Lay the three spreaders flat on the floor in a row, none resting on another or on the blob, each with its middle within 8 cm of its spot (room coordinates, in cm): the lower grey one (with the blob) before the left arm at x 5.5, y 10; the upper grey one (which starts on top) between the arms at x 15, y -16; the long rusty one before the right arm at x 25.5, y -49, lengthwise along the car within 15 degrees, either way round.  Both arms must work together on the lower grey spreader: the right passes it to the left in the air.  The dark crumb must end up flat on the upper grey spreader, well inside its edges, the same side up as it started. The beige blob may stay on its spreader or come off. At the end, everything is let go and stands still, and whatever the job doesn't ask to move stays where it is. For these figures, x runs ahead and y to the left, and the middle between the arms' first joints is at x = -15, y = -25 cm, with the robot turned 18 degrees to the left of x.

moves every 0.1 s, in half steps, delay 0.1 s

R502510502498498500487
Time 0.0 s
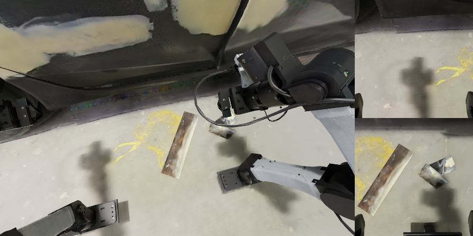C563 R542608314487588545596501526098 L390605300489588547597499525098

R503520505498494498487
R507550509495486495493
R508570515493478493500
R510600524491466491500
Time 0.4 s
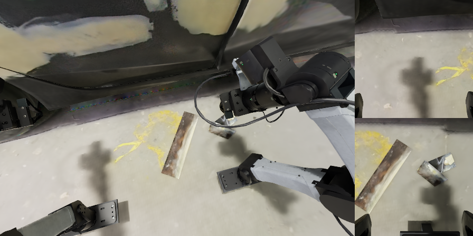C563 R545615315490591540596498529086 L390605300489588547597499525098

R507618532489456490500
R506632537489448490500
R503634543491444493500
R501636547493440493500
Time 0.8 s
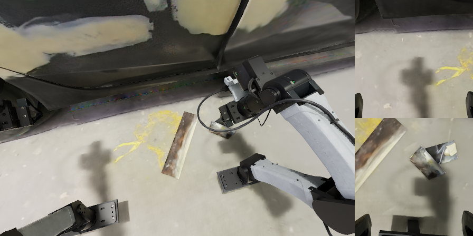C563 R550638318492596527589495544086 L390605300489588547597499525098

R502638551491440493500
R504640553491440493500
R506640554493440493500
R506638552495442493500
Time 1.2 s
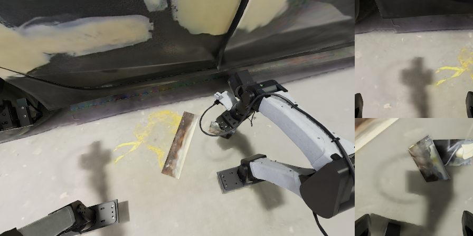C563 R553663323494599512575497566086 L390605300489588547597499525098

R508634550495444493500
R508622550497450493500
R511612546499454494500
R510596540501460494500
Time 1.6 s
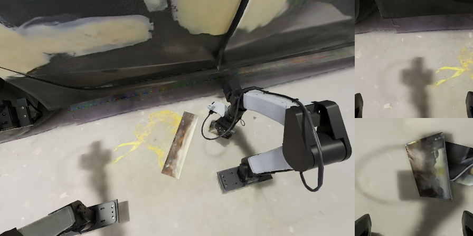C563 R555684328496600502557500582086 L390605300489588547597499525098

R513584534499466492500
R512570526499472494500
R511560518499480494500
R510548516501486496500
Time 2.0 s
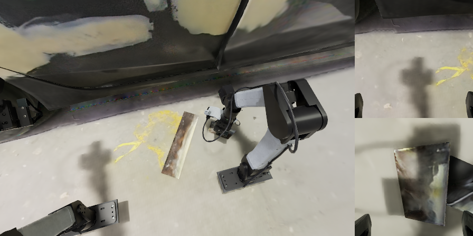C563 R556697332499600500545500589086 L390605300489588547597499525098

R506544511502492498500
R507536505
R506530499
R505520493
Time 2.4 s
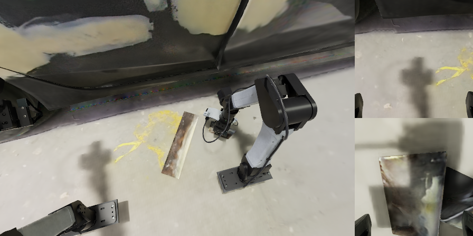C563 R556702335499600503543497590086 L390605300489588547597499525098

R506514489
R506510485492498499500
R507510481492498499500
R507510481492500499500
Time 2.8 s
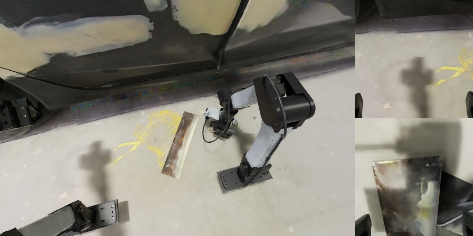C563 R556703336499600504542496591086 L390605300489588547597499525098

R505508481492500499500
R505508483492500499500
R504506485494500499500
R502504488
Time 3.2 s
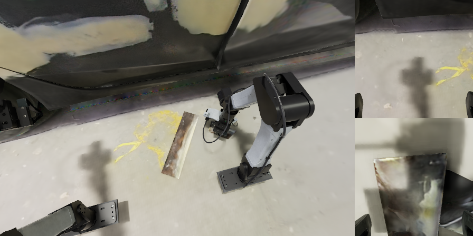C563 R557704335500600503542498591086 L390605300489588547597499525098

R502500490
R501500494
hold
hold
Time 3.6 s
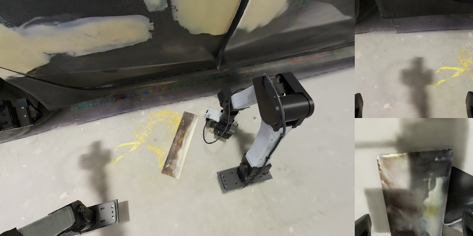C563 R557704333500600501542499591086 L390605300489588547597499525098

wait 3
R502510500
R504518499
R504520501500502500500
R501518504
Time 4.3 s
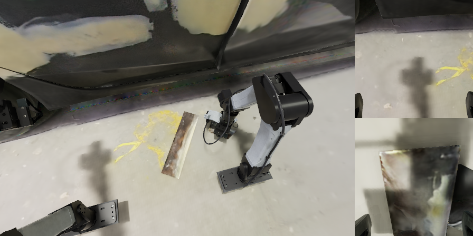C563 R558706331500600499543501590086 L390605300489588547597499525098

R500516512
R500516512506502501500
R500516510
R500514512
